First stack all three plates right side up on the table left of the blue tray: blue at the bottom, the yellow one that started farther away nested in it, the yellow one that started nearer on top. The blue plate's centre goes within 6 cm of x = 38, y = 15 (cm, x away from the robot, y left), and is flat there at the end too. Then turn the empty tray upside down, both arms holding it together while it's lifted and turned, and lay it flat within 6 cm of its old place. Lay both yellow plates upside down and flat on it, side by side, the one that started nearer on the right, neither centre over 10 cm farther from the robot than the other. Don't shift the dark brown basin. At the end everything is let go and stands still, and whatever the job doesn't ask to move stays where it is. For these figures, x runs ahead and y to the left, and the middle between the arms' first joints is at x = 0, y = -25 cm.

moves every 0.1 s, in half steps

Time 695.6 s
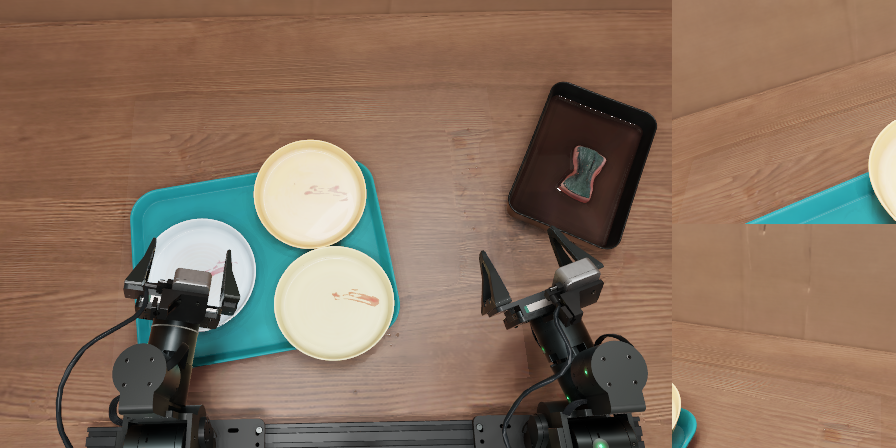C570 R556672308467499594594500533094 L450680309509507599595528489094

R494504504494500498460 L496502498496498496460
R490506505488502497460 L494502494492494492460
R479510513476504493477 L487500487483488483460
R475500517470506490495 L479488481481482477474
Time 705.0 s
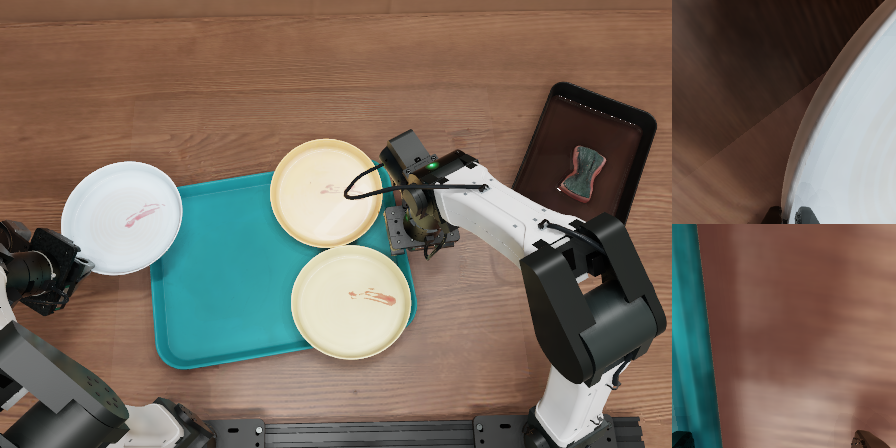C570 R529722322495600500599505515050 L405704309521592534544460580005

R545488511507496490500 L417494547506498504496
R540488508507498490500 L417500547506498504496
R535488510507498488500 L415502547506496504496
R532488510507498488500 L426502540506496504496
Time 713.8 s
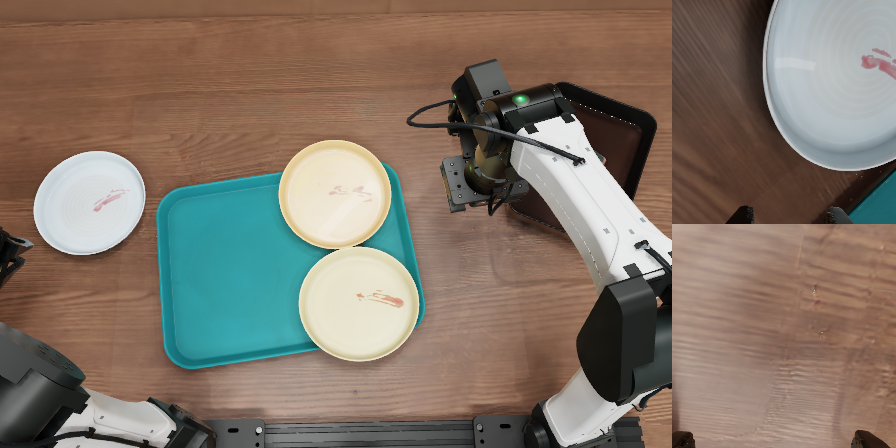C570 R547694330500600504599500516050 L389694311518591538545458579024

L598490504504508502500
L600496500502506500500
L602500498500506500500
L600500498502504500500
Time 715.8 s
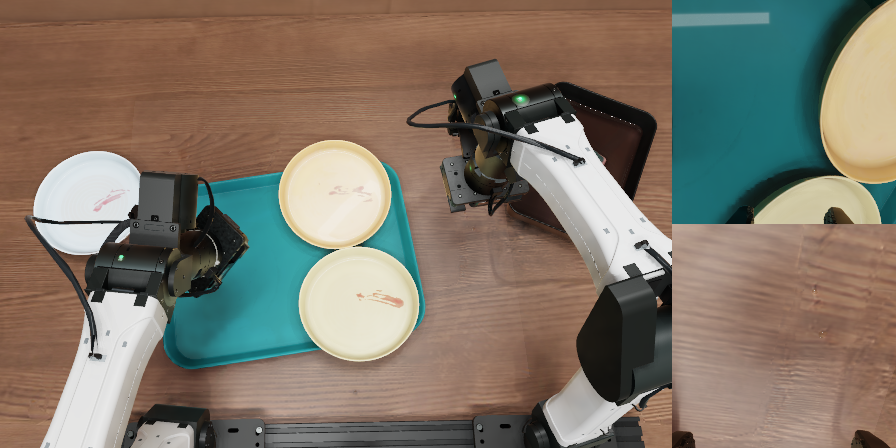C570 R547694330500600504599500516050 L466688312527588539564453561024

L556518493498492506500
L536520494498490506500
L522530497496490508500
L516534503498492508500
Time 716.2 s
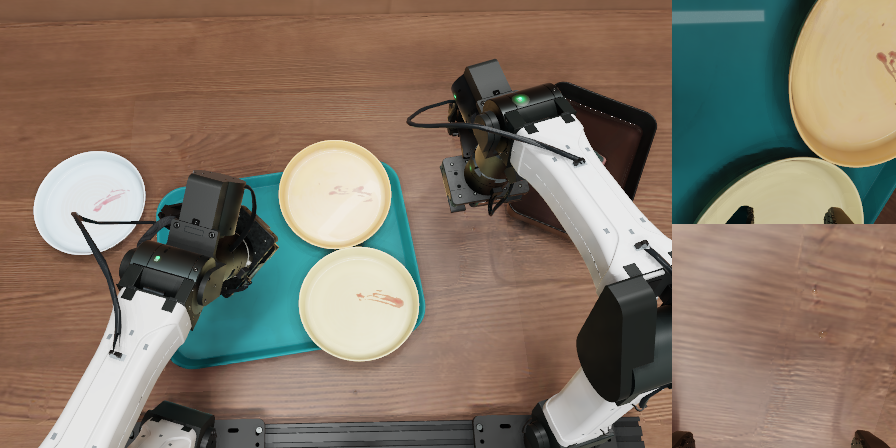C570 R547694330500600504599500516050 L474689312527588540564453561024

L512538503498494508500
L508540498498494508500
L506538494496496508500
L502532492496496508500
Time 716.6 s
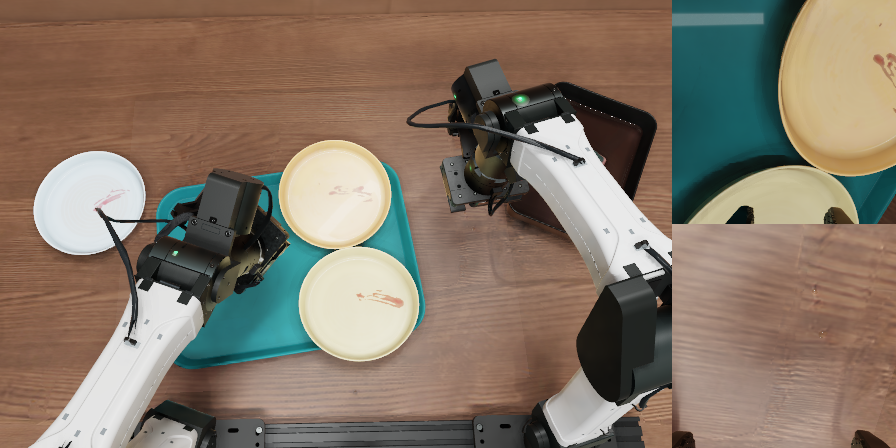C570 R547694330500600504599500516050 L476692314526588540563453561024

L498532494498498506500
L498534496498498506500
L498538494496498506500
L498536494496498508500
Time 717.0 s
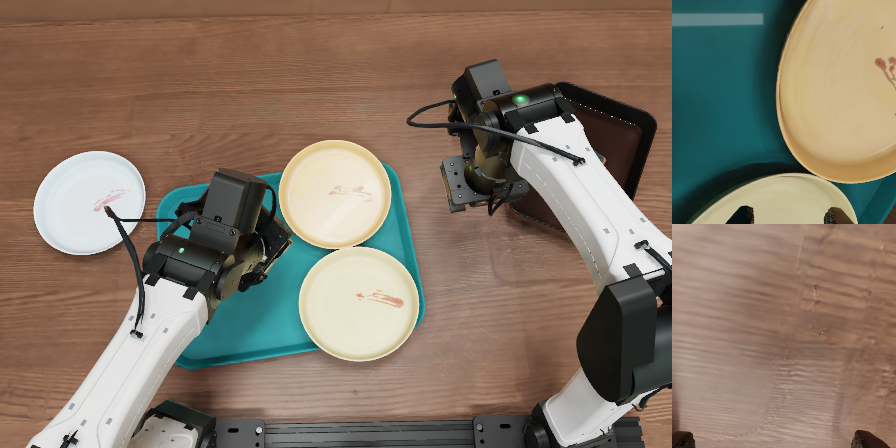C570 R547694330500600504599500516050 L477693315526588541563453562024

L496530492498498506500
L497526490498498506500
L495524488498498506500
L495522488498498506500
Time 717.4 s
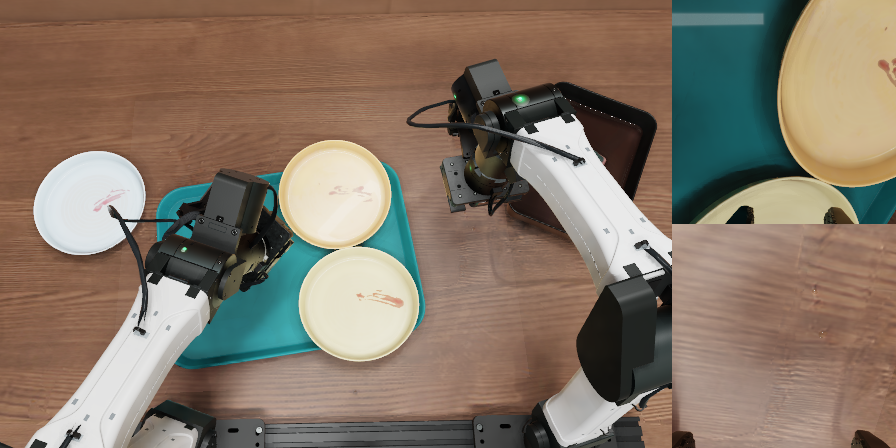C570 R547694330500600504599500516050 L477694315526588540563453562024

L495522488498498506500
L495520490498498506500
L496514492498498506500
L498506496
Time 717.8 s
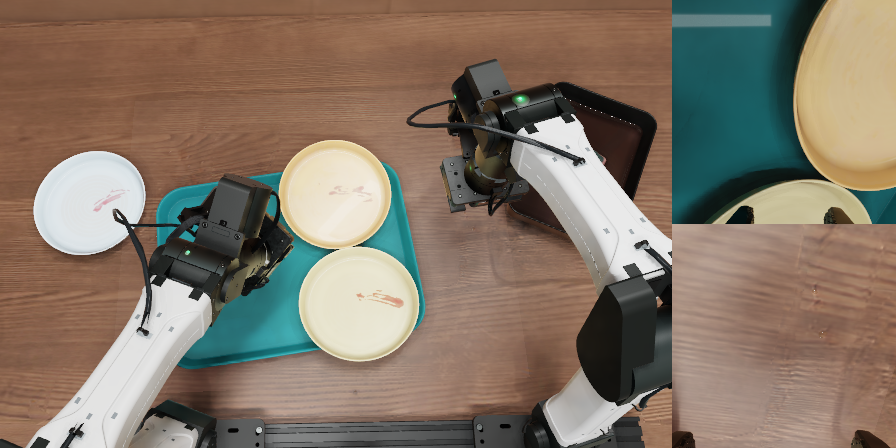C570 R547694330500600504599500516050 L477696314524589540563455563024

L498504498
L498504498
hold
hold
